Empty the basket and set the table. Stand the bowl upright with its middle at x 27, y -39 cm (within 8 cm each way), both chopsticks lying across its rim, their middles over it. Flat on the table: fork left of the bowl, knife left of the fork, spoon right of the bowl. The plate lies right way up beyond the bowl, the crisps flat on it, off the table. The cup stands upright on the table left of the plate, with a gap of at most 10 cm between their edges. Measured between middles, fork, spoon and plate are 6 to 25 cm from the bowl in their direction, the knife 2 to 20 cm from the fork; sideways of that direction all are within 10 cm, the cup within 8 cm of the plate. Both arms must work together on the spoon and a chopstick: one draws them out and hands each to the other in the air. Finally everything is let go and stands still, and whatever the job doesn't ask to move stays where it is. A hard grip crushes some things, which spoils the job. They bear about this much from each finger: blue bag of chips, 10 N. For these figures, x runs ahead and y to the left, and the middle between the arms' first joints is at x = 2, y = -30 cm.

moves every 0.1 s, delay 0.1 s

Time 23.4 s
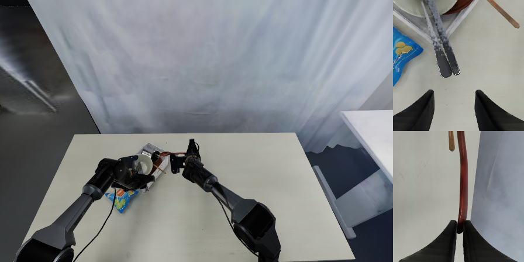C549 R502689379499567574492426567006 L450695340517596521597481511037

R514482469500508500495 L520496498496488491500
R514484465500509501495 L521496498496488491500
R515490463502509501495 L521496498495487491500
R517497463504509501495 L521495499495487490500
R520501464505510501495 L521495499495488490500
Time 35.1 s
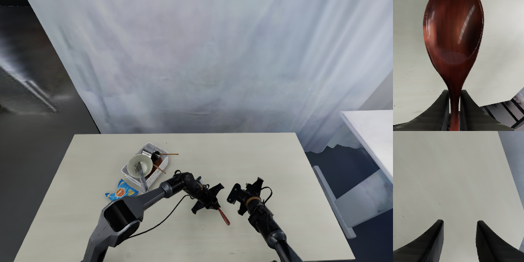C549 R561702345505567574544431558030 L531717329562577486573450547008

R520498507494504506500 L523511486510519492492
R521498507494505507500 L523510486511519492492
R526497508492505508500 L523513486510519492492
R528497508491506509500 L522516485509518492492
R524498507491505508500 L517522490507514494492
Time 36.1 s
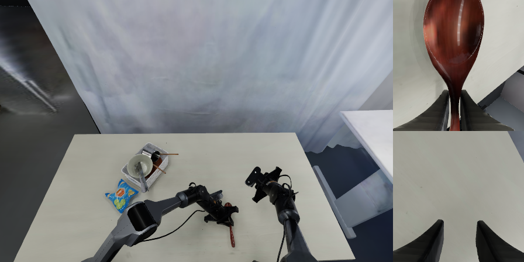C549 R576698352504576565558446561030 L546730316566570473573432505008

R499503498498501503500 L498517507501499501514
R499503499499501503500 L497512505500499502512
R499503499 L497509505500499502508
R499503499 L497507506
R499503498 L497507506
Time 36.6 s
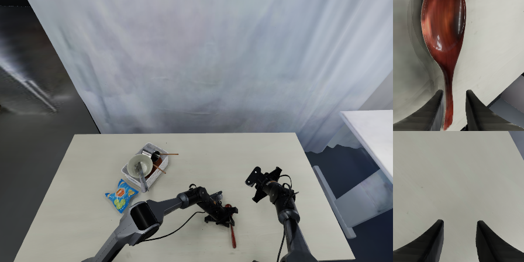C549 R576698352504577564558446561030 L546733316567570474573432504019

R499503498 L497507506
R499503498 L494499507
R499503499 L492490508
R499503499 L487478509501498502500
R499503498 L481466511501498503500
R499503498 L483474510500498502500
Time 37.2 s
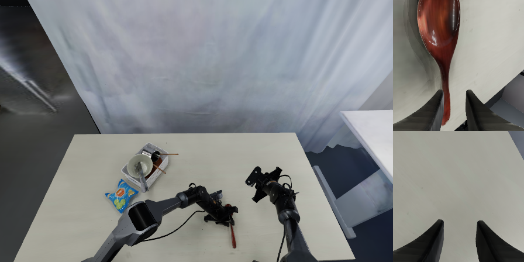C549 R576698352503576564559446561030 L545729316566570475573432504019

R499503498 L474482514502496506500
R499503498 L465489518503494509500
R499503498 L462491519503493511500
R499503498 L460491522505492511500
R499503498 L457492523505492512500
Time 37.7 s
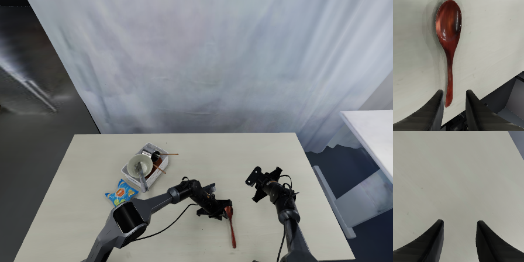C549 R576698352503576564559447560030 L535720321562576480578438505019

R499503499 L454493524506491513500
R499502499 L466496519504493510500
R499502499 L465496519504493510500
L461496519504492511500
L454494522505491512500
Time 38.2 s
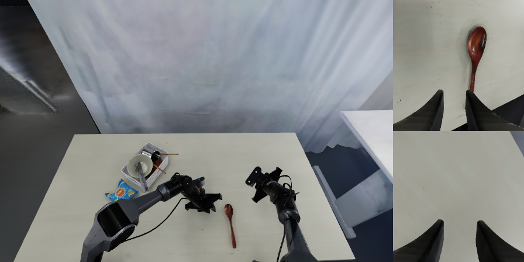C549 R576699352502577564560448561030 L522717326553585490585448508019

L465496518504493510500
L464496518504493510500
L460495519505492511500
L454493522506491513500
L464495518504492510500
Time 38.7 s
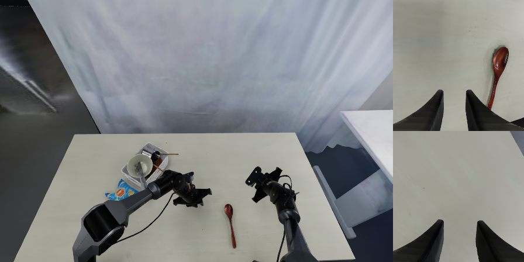C549 R576699352502577564560448561030 L509714332541591499590459513019

L463495518504492510500
L460495519505492511500
L453494522506491513500
L463495518504492510500
L462495518504492510500
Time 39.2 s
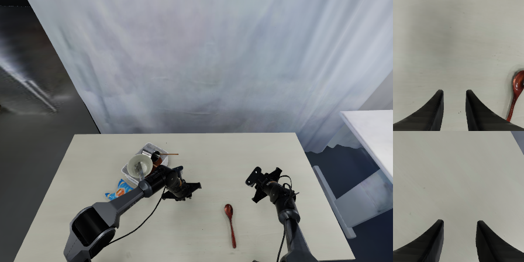C549 R576699352502577564560448561030 L496710337528596509594471519019

L459494518505491511500
L453492521506490513500
L462494517505492510500
L462494517504492510500
L459493519505492511500
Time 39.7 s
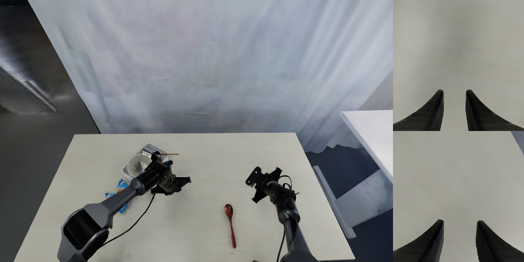C549 R576699352502577564560448561030 L483708343515598516595481525019

L453491521506491513500
L462493518505492510500
L462493519505492509500
L459493520505492510500
L458493521505492510500
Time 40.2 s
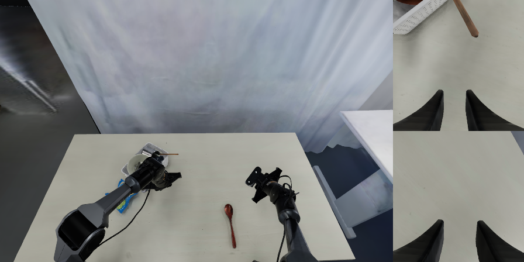C549 R576699352502577564560448561030 L470706348501598521594492532019

L457496522504493509496
L460499522503493508500
L465500520502495507500
L470503518501496506500
L474506516499497505500
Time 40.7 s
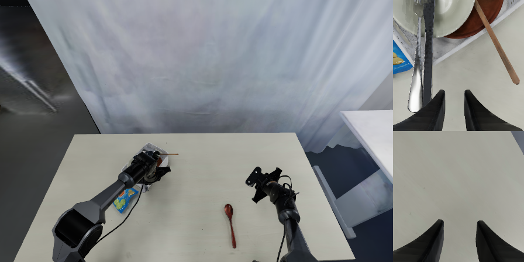C549 R576699352502577564560448561030 L457705354491597524592499539016

L477508514499498504500
L479507512499498504500
L482505510499498504500
L486504509499499503500
L486504509500499503500
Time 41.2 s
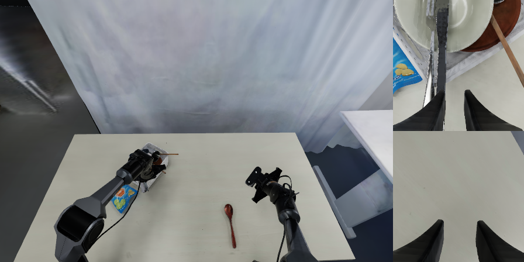C549 R576699352502577564560448561030 L451707357488597522592502540016

L485504509500499503500
L484505509499498503500
L485505508499498503500
L487503507500498503500
L489502506
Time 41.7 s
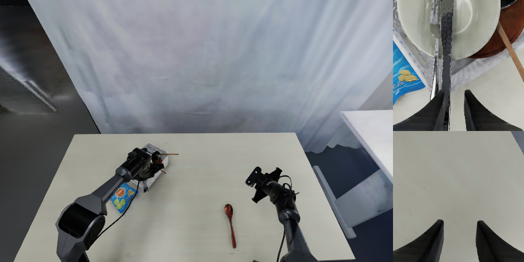C549 R576699352502577564560448561030 L449708359487597521591503540016

L490501505
L490501505
L490501505
L490501505
L491501504
L491501504
L492501504
L494501503
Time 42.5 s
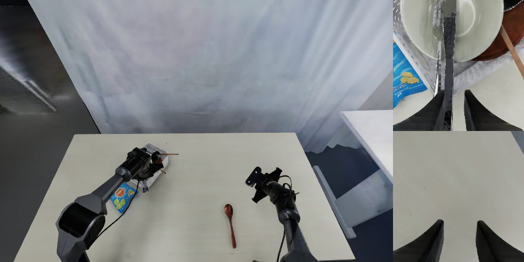C549 R576699352502577564560448561030 L448709359486597521591504540016

L494501503
L494501503
L494501503
L494501503
L495500502
L497500501
hold
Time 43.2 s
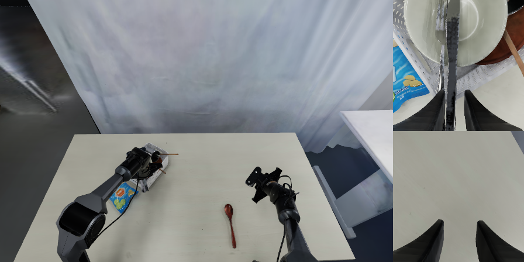C549 R576699352502577564560448561030 L447709360485597521591505541016

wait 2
L499508502
L498516504
L497524505
L496528506
L497524505
L498519504
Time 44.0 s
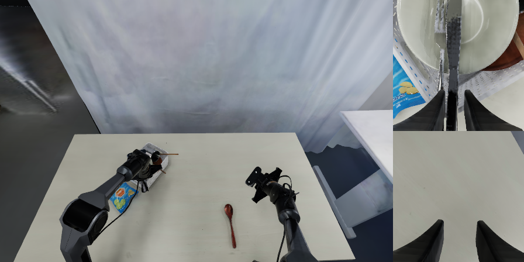C549 R576699352502577564560448561030 L445716361484597520591506541016

L499515503
L499513502
L499511500
L499507500
L500505499500499500484
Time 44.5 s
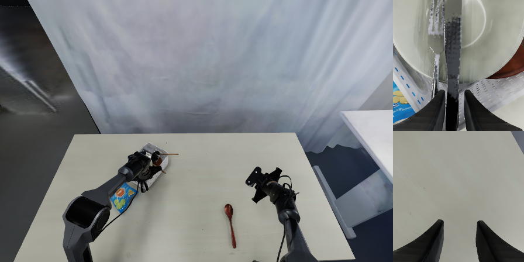C549 R576699352502577564560448561030 L445720363485597521591506540016

L500504499499499500484
L500504499499499500490
L500504499500499500490
L500504499500499500490
L500496498501499500490
L501489497503499501490
L502476495506499502490
L502464493508499503490
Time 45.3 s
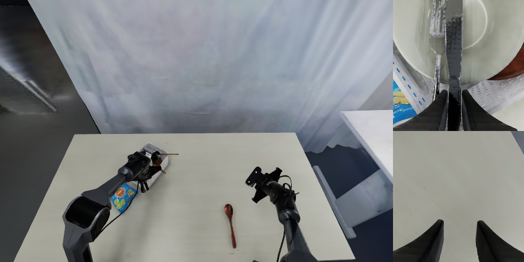C549 R576699352502577564560448561030 L444719363484596522591506541011

L504460492509499503490
L504462492508499503490
L504469494507499502490
L504475496506500502490
L504483498505500501490
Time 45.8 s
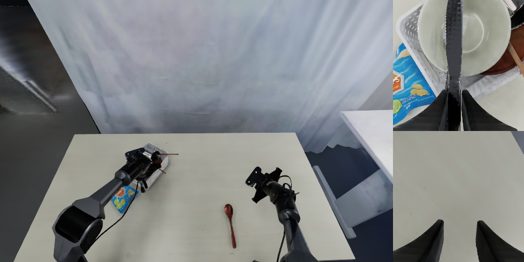C549 R576699352502577564560448561030 L444706361478593530590508543011

L503489499503500500490
L503492500
L504493499
L504493500
L504494500
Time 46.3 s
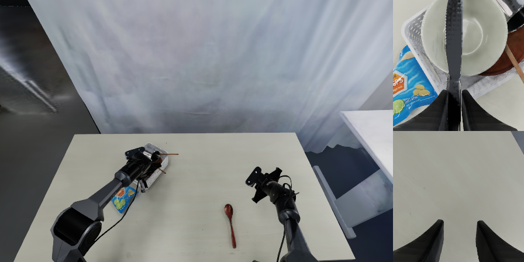C549 R576699352502577564560448561030 L444704360477592532590508543011

L504494500
L504494499
L503494499
L503494499
L503494499
L504494499
L504494499
L503495499
L503496500
L503496500
L503496500
L503496500
L503496500
L502496500
L501497500
hold
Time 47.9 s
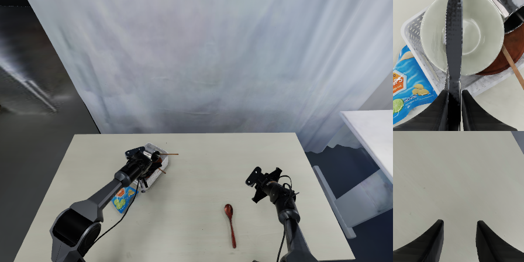C549 R576699352502577564560448561030 L445703360477592533590507543011

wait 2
L505499493501501500490
L509499486501503500490
L516501475501505500490
L520504468501507500490
L519505472501506499490
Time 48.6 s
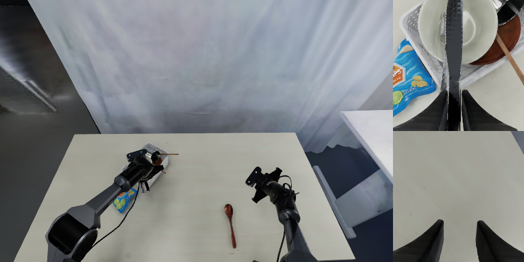C549 R576699352502577564560448561030 L449702355479591535591506540011

L520506472501507499490
L522508470502508499490
L524510467502509499490
L517508478501506500490
L517511479501506499490
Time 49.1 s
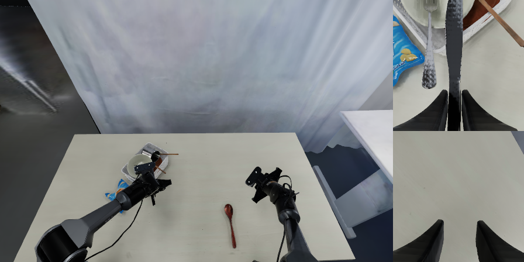C549 R576699352502577564560448561030 L459703342483591539595505530011

L519514475502508499490
L523517469502510499490
L517513479502507500490
L517516481502507499490
L518520479502508499490
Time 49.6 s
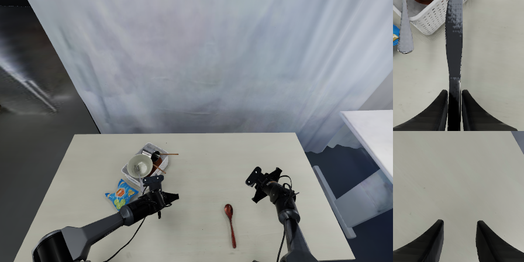C549 R576699352502577564560448561030 L467707332488590542598503520011

L522525474502510499490
L516519481501508499490
L516521482501508499490
L517526480502510499490
L520531477502511500490
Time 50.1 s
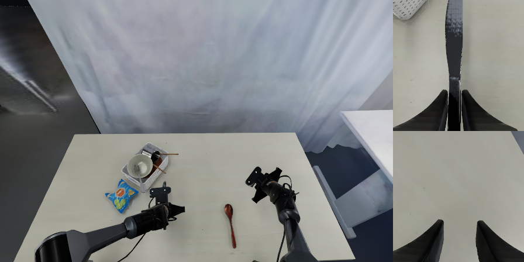C549 R576699352502577564560448561030 L475714324495588547600501509011

L520537478501511500490
L519540479501510500490
L511531486500507500490
L505529491500504500490
L502530494
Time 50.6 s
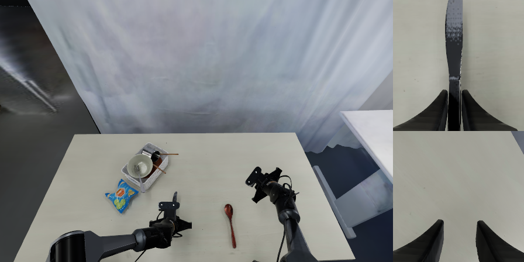C549 R576699352502577564560448561030 L483725317503587550600499496011

L499533495
L498534496
L497530497
L497526497
L495519497499501502514
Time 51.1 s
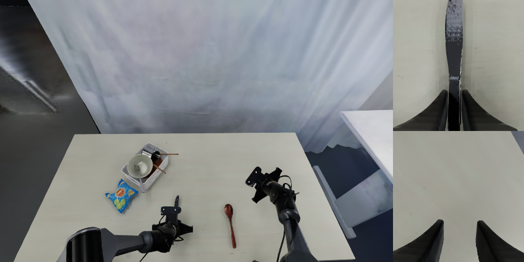C549 R576699352502577564560448561030 L484734316505586550600498495011

L495513497499501503510
L495509497498501503507
L494509497498501503500
L494509497498501503500
L494509497498500502500
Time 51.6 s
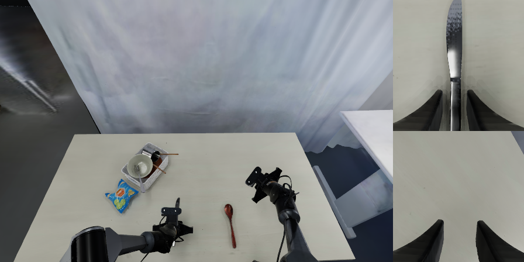C549 R576699352502577564560448561030 L485736317505586551600497494021

L494500497
L494491497498500503500
L492475499498499502500
L490462501497497501500
L483459508493493498513
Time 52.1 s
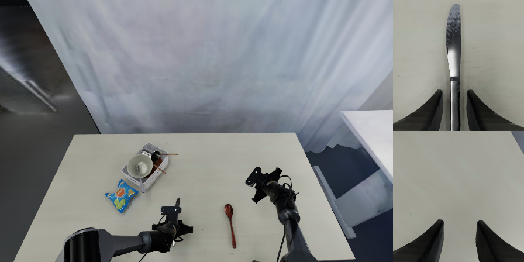C549 R576699352502577564560448561030 L485730316506586550600497494021

L476462514488488496513
L470471518485485495507
L470477518484484494500
L470481518483484493500
L471481518483484492500
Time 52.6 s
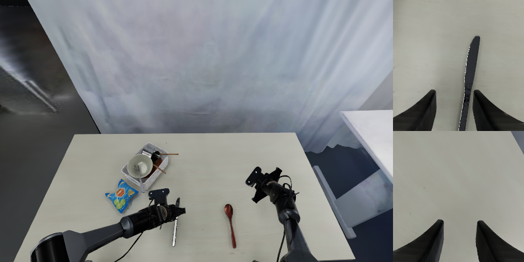C549 R576699352502577564560448561030 L476715324506592538598488514033

L471482519484485491500
L472483520485486491500
L480489513489490494500
L479492514491492495500
L475494518491493495500
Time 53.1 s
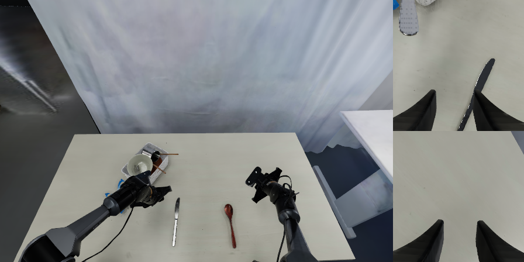C549 R576699352502577564560448561030 L464706332510597524591482536033

L477496518492494496500
L476501519493497498500
L476505519495498499500
L478506517496499499500
L481506515497500499500
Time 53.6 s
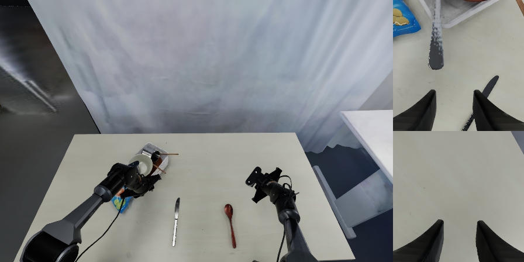C549 R576699352502577564560448561030 L453703340512597519588480544033

L485507512497500499500
L488507511
L490507509
L492506507
L494506504
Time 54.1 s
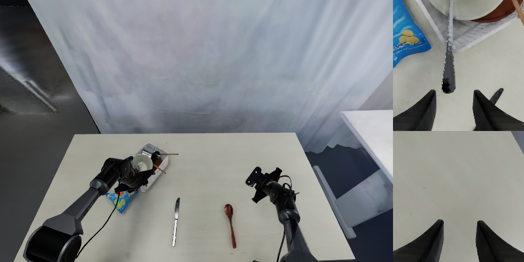C549 R576699352502577564560448561030 L447703345513598518587481545033

L495506504
L495507505
L494507505
L494506505
L496506503
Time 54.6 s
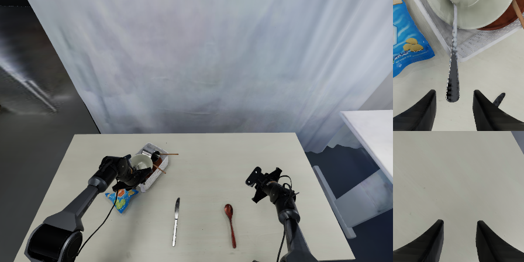C549 R576699352502577564560448561030 L444703347513598518587481544033

L498506501
L500506500
L500506500
L500506500
L500506500
L500506500
L500506500
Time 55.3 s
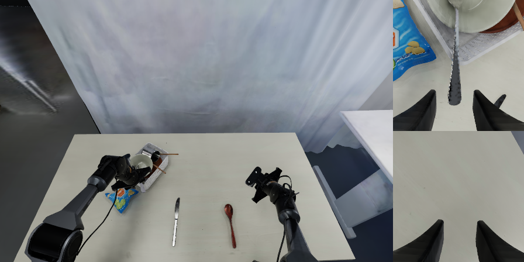C549 R576699352502577564560448561030 L444704348513598518587481544033

L501505500
L501503500
hold
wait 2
L501509501
L503518503500501500500
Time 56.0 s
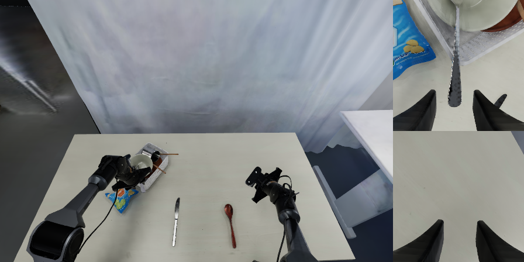C549 R576699352502577564560448561030 L444705348514598516587481545033

L504526505
L505532505
L505528504
L505523503
L505514501501502500466
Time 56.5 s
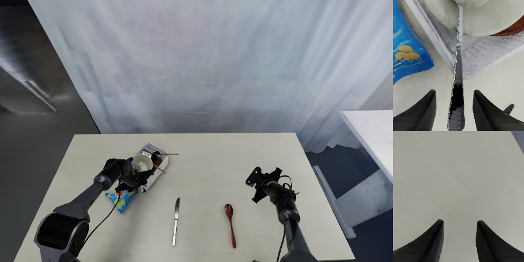C549 R576699352502577564560448561030 L444715350514598515587481545033

L504508500501502500466
L503504499501501500481
L503503498500501500487
L503503498500501500487
L502503498500501500487
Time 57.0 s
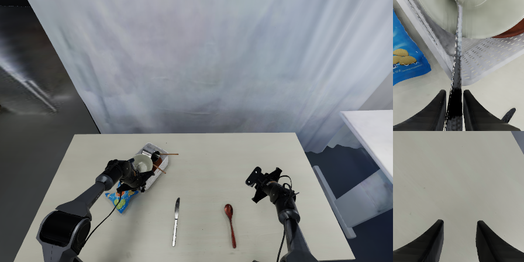C549 R576699352502577564560448561030 L445716351514598516588480544014

L503496497502501501490
L503488496504501502490
L504476494506500503490
L503465493509500504490
L502462493509500504490
L501462494509500504490
L501469496508500503490
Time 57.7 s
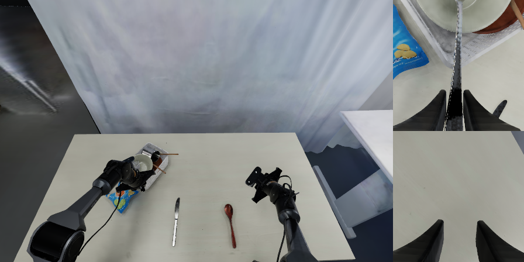C549 R576699352502577564560448561030 L446707349511597523589480542014

L501475497507500502490
L500484499504500502490
L500490500503500501490
L500493500
L501494500
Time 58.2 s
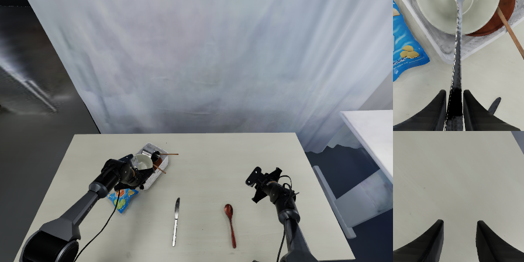C549 R576699352502577564560448561030 L447700348509596527589480541014

L501495500
L501495500
L500495500
L500495501
L500495501
L500495500
L500495501
L500495500
L500495500
L505497494502501501490
L510500487502502502490
L518505477502504503490
L522509471502505503490
L521508473503505503490
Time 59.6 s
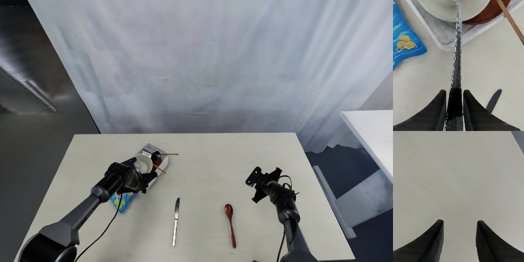C549 R576699352502577564560448561030 L451702342508596527591482538014

L522508473504505502490
L524509472504505502490
L526511471504506503490
L519507480503504502490
L519508480504505502490
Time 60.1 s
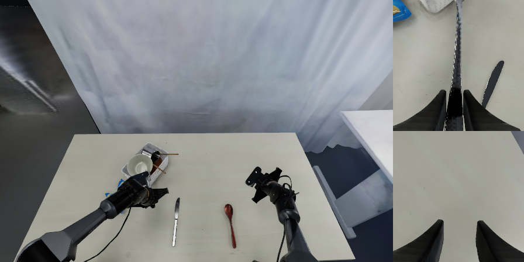C549 R576699352502577564560448561030 L461707330505596527594486531014

L522510478504506502490
L526513473504507502490
L520509480503505501490
L521511481503505502490
L523515479503507503490
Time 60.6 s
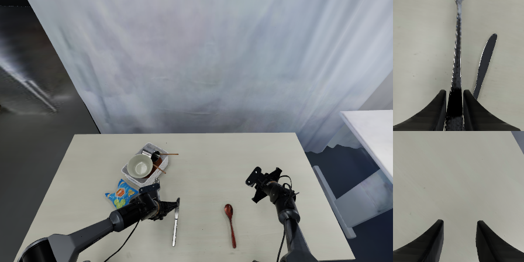C549 R576699352502577564560448561030 L471711321505596528597488523014

L527519475503508504490
L520515481502506503490
L521515482503507503490
L524516481503508503490
L529519478504509504490
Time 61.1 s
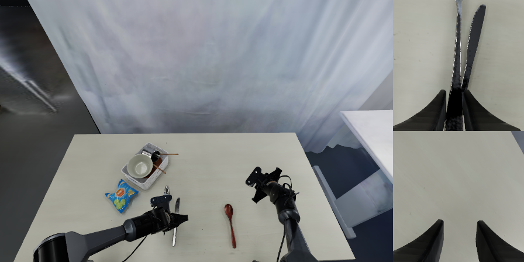C549 R576699352502577564560448561030 L480717312502596529599494514014

L523513484503507502490
L524514485504507501490
L527517484504508501490
L524515486503507501490
L519518490503505500490
